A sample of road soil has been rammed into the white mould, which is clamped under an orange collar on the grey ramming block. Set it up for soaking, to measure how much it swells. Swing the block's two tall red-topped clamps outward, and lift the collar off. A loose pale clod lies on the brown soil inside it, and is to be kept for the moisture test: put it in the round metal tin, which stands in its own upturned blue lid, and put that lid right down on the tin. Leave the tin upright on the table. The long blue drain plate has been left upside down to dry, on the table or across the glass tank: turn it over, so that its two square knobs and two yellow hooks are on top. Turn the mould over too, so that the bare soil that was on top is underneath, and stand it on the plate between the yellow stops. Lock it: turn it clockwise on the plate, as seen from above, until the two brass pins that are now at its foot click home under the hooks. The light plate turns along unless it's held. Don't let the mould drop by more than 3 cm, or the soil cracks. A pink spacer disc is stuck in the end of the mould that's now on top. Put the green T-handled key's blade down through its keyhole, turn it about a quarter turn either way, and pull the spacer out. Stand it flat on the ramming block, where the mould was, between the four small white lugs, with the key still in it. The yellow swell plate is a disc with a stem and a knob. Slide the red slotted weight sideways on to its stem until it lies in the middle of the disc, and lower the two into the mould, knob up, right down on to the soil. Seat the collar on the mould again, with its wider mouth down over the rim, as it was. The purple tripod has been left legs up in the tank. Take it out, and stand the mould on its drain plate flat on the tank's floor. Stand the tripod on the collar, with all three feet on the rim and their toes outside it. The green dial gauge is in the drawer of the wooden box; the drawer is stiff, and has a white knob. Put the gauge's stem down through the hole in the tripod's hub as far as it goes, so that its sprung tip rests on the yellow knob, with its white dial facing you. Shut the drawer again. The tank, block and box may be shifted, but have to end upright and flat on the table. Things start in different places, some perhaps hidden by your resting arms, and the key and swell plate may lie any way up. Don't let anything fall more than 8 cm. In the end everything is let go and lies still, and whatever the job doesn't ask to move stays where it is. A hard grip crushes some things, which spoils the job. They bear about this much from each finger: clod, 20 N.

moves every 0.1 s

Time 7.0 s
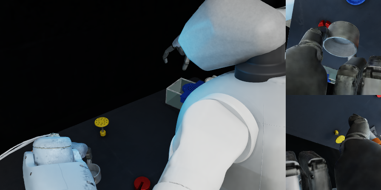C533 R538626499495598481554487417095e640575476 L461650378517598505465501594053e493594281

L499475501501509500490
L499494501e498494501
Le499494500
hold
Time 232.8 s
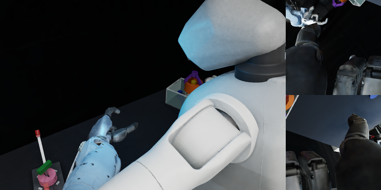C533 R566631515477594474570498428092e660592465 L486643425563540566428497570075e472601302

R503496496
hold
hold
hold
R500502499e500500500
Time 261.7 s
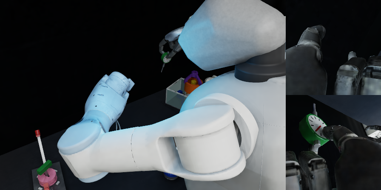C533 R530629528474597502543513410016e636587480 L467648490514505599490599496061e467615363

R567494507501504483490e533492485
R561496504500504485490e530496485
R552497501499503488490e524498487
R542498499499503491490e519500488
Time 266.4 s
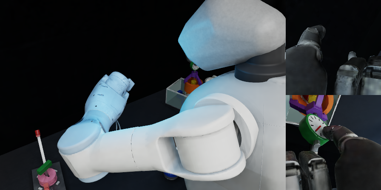C533 R560640529500600502538502408016e650587472 L467648490514505599490599496061e467615363

R500504501
R500504500
R500503500
R500503500
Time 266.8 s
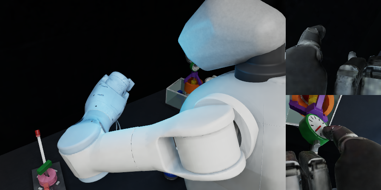C533 R560641529500600502538502408016e650587472 L467648490514505599490599496061e467615363

R500504500
R500504500
R500504500
R500503501
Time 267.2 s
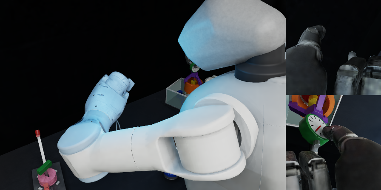C533 R560643529499600502538502408016e650587473 L467648490514505599490599496061e467615363

R500504500
R500500500
R500500500
R500500500
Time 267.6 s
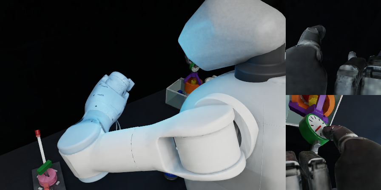C533 R560643529499600502538502408016e650587473 L467648490514505599490599496061e467615363

hold
hold
R500500500500500501522
R500500500500500501522
R500500500500500500515
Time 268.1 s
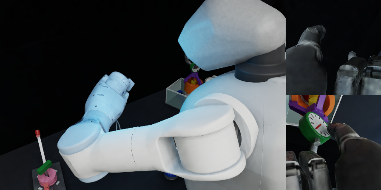C533 R560643529499600502538502408031e650587473 L467648490514505599490599496061e467615363

hold
hold
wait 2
R500480500
R500460500
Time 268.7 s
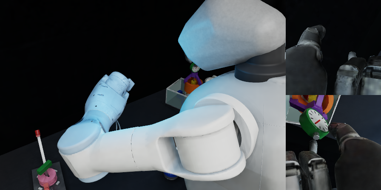C533 R560637529499600502538502408032e651587472 L467648490514505599490599496061e467615363

R507459486499500503540
R515467472498500506540
R519469468497500507540
R518469468497500508525
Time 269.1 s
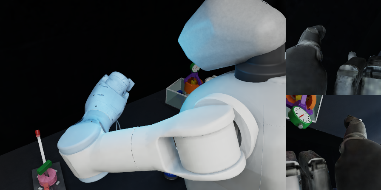C533 R566622518491600498539502408086e660590465 L467648490514505599490599496061e467615363

R518469468497500508513
R518469468497500507500
R510482483498500504500
R503495497
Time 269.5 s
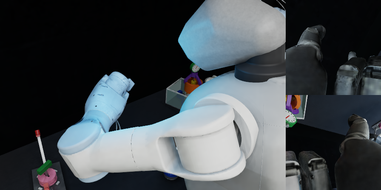C533 R571613508483598495539502408093e666594458 L467648490514505599490599496061e467615363

hold
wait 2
R499504500e500500499
R498514500499501501500e502501497
R498526500498502502500e504502495
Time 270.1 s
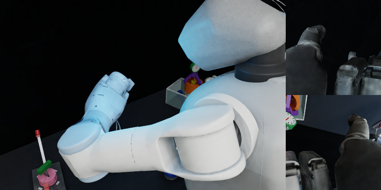C533 R571617508482598494538501407093e667594457 L467648490514505599490599496061e467615363

R499538499497502502500e506502492
R500548497497503503500e507502490
R503555493497503503500e509501487
R507558488498502503500e509498486
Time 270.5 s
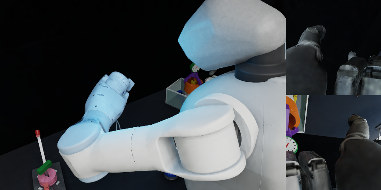C533 R571638506477597491534499406093e670595452 L467648490514505599490599496061e467615363

R510559483498501503500e510495485
R514557477498500503500e509493485
R516552472499499503500e509491485
R518545469499498503500e508489486
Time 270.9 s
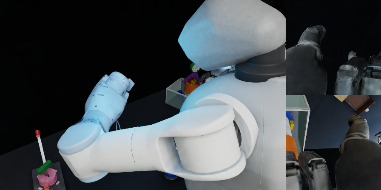C533 R577661496472595489535500406093e674591446 L467648490514505599490599496061e467615363

R519538467499498503500e506487487
R518530469499498503500e505487489
R515522472499497502500e503488492
R512514478499498502500e502491494
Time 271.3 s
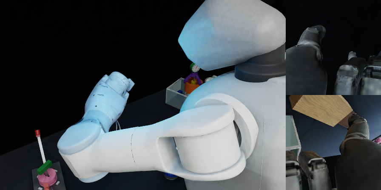C533 R583671485469594488538500407093e676587442 L467648490514505599490599496061e467615363

R507508487e501495496
R502503495e500498499
hold
hold
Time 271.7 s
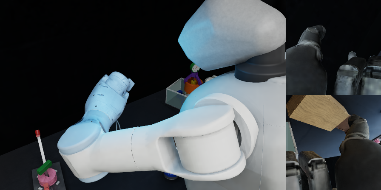C533 R585673482468594487538500408093e676586442 L467648490514505599490599496061e467615363

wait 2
R500503501e500503501
R500512501e499509502
R500521501500501501500e498516505
R500527501e497519507
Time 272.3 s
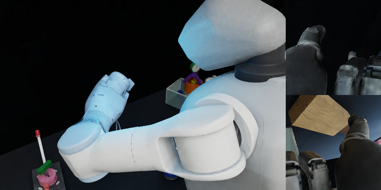C533 R585680482467594487538500407093e676590443 L467648490514505599490599496061e467615363

R499528500e496519509
R499523500501499499500e495515508
R499515500e497509506
R499506500e498504502
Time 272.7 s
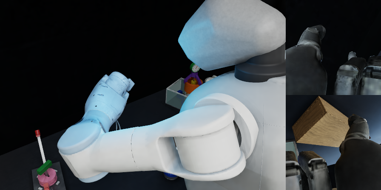C533 R585688482468594487538500408093e674596446 L467648490514505599490599496061e467615363

hold
hold
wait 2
L500500500500501501500e500499500
L501500500500502503500e500499500
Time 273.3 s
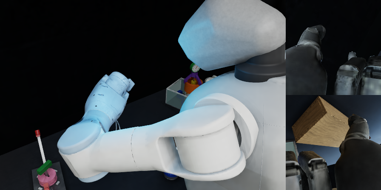C533 R585688482468594487538501408093e674596446 L467648490515505599489599496061e467615363

L502500500501503506500e500500499
L504500500502504508500e500500499
L506501500502506511500e500500499
L508501501502508514500e500501498
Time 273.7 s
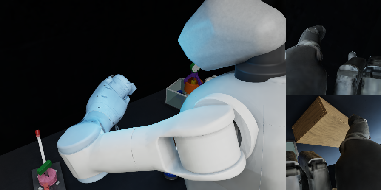C533 R585688482468594487538501408093e674596446 L469648490521505598475597500061e467615363

L511501500503509515500e500501498
L514502499503511516500e499500497
L517503499503512518500e499500498
L520504498503514519500e500501498
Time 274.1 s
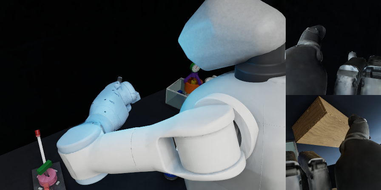C533 R585688482468594487538501408093e674596446 L475648490536508593452587511061e467615362

L523506496503515520500e500501497
L526509494502516521500e499501497
L529511492502518522500e499501497
L530514490502519522500e499501497
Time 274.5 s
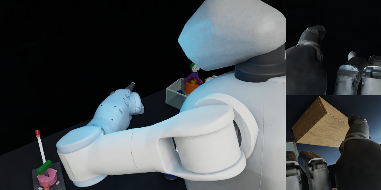C533 R585688482468594487538501408093e674596446 L487652488554520582431567529061e467615360

L531517487501519522500e499501497
L532520485500519522500e500501497
L532523482500520522500e500501497
L531524480499520522500e499501496
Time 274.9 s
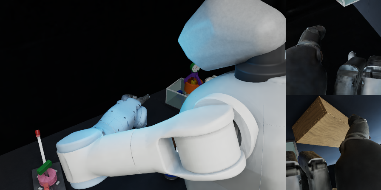C533 R585688482468594487538501408093e674596446 L501661481566540564425542551061e466616359

L529526478499520522500e499501496
L526527476499519521500e499501496
L523527475498519520500e499501496
L520527475498518519500e499501497
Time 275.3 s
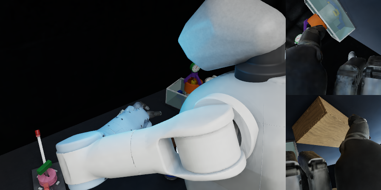C533 R585688482468594487538501408093e674596446 L512672471565562543433520572061e466616358

L517527475498516518500e499500497
L514525476498515517500e500500497
L511523478499514516500e500501497
L508521479499513514500e500501498
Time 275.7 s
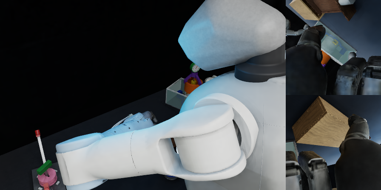C533 R585688482468594487538501408093e674596446 L518682461556578528447507585061e466616357

L506519481499511512500e500500498
L504515485499509510500e500500499
L503512488499507508500e500500499
L502508491499505506500e500500499
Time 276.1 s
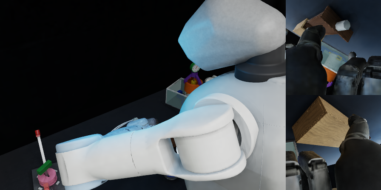C533 R585688482468594487538501408093e674596446 L520688456548585521458502591061e466616356

L501505495499503504500e500500499
L500502498e500500500
hold
hold
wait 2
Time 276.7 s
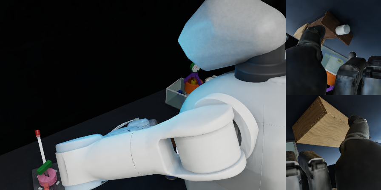C533 R585688482468594487538501408093e674596446 L520689455546587519459501591061e466617356

R499502501500499500500 L502506501500501500469
R498504501 L505511503500501500469
R497505501500498500500 L508512503500501500488
R497505501 L508512503
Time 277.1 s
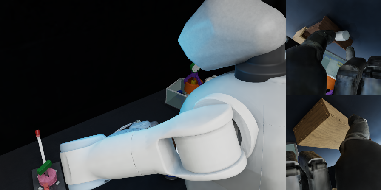C533 R584690482469594487540500408093e672596449 L522693456546587519460501592030e468619358

R496504500 L507511503
R498508500 L505507502
R499513500 L503504501
R499513500 L502503501
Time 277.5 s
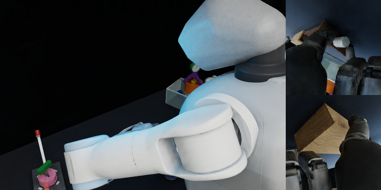C533 R584694482469594487540500408093e670596453 L524696457546587519460501592030e469620360

R499506500500499500464 L502502500501501500469
R500501500500499500464 L501501500501501500469
R500500500500500501485 L500500500500500500490
R499500500500500501488 L500500500500500500490
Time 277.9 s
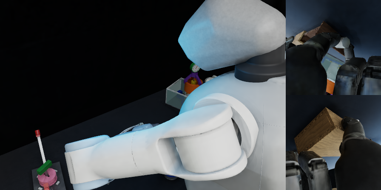C533 R584695483468594487540501409074e668596455 L524696457546587519461500592013e469621360

R499500500500500500488 L499500500500500500490
R499499500500500500488
R494499498 L505500502
R489500496 L511500504
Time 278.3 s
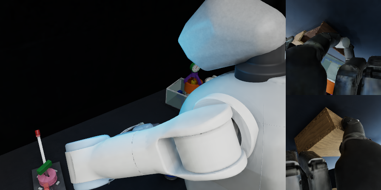C533 R583695482469594487540501408074e668595456 L524696457546587519461500592013e469621360

R489500495 L512500505
R489499495 L513500505
R487499495 L514500505
R488500495 L512500504
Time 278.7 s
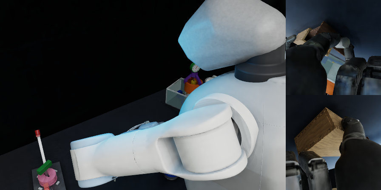C533 R578695480469594487540501409074e664595461 L530696460546587519461500592013e472623364

R489500495 L512500504
R488499495 L513500505
R489499496 L512500504
R488499495 L513500504
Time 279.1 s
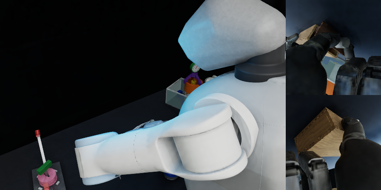C533 R573695478469594487540500409074e659594465 L535696462546587519461500592013e474624367

R487500495 L514500505
R489500496 L512500504
R494499498500500500525 L507500502500501500521
R498499499500500500525 L503500500500501500521
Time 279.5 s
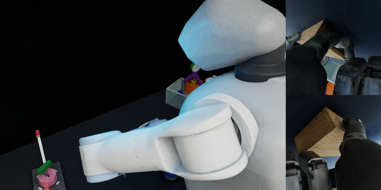C533 R570695477469594487540501409084e656594468 L538696463546587519461500592020e475625369

R499499500500500500516 L501500499500500500515
hold
hold
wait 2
R500478500 L498477499
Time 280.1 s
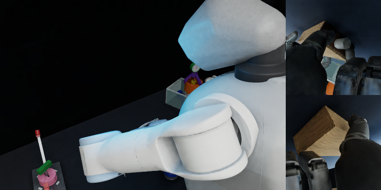C533 R570695477469594487541501409093e656594468 L538696463546587519461500592029e475625369

R500455500 L495455498
R500447502 L491447499
R500447501 L491448498
R500470501 L494470499
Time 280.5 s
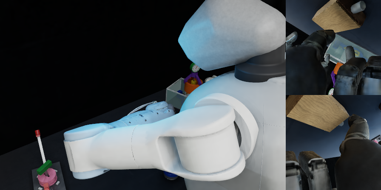C533 R570674476469594487541500409093e673598447 L536674462546587519461500592029e468616365

R500493501 L498492500
hold
hold
hold
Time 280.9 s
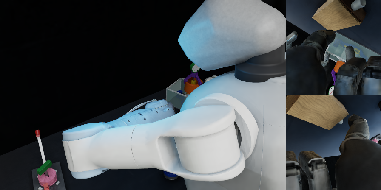C533 R570673477469594487540501409093e674598446 L536673462546587519461500592029e468615365

hold
hold
hold
hold
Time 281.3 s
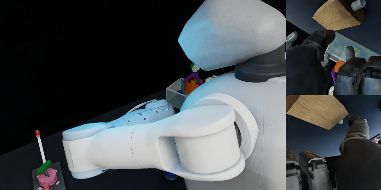C533 R570673477469594487540501409093e674598446 L536673462546587519461500592029e468615365

hold
hold
hold
hold
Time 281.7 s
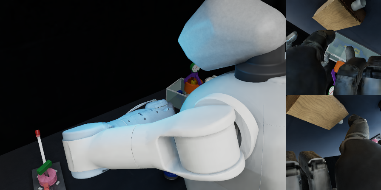C533 R570673477469594487540501409093e674598446 L536673462546587519461500592029e468615365

done
